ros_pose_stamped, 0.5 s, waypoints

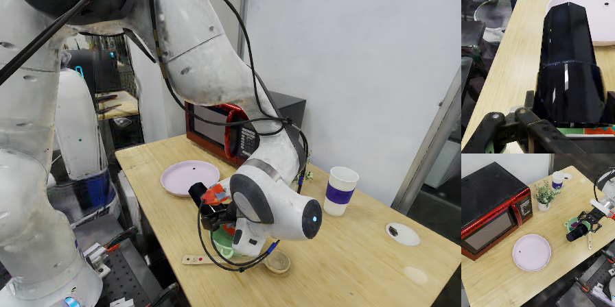R 374 -70 104, 1 83 -55, 100 -4 -4, 74. Camera 58 -475 598, 59 63 -50, 74 -68 1
pose: {position: {x: 0.3740, y: -0.0699, z: 0.1043}, orientation: {x: -0.641, y: -0.605, z: -0.329, w: 0.339}}
gripper: {position: 0.0740}

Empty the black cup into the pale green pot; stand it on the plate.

pose: {position: {x: 0.3895, y: -0.0833, z: 0.1038}, orientation: {x: -0.596, y: -0.562, z: -0.418, w: 0.393}}
gripper: {position: 0.0340}
